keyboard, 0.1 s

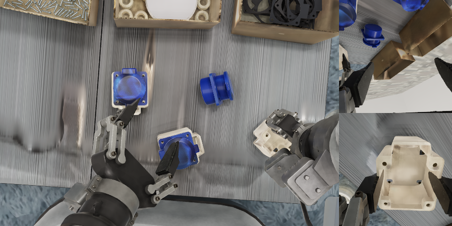R 223 662 -60, 0 100 0, -71 -1 71, 60. L 2 510 -31, 36 72 60, -62 -29 73, 77. Camera 712, 4 100 -3, 100 -4 0

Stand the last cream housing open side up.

R> f4 x4
